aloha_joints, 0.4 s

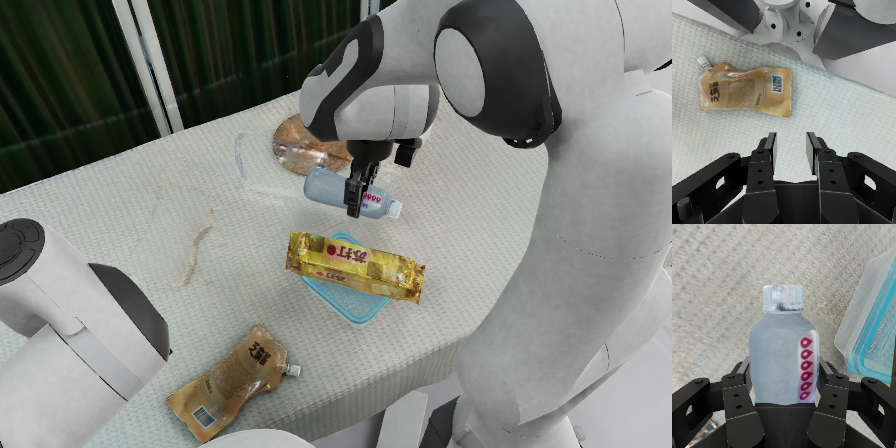R joints 4 9 -7 -145 20 144 75, 420 -250 67, -14 19 -97, -63 74 23, 51. L joints 21 -66 -42 -175 -47 111 136, 245 176 194, 3 -9 -100, -31 95 -9, 27. Camera -141 101 981, 49 -26 -83, -48 -88 0
[0.362, -1.144, -0.741, -3.061, -0.813, 1.938, 2.376, 0.32, 0.073, 0.155, -0.124, -2.530, 0.341, 2.506, 1.313, 0.60]

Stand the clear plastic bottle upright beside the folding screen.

[0.362, -1.144, -0.741, -3.061, -0.813, 1.938, 2.376, 0.32, 0.077, 0.127, -0.138, -2.528, 0.304, 2.456, 1.340, 0.13]
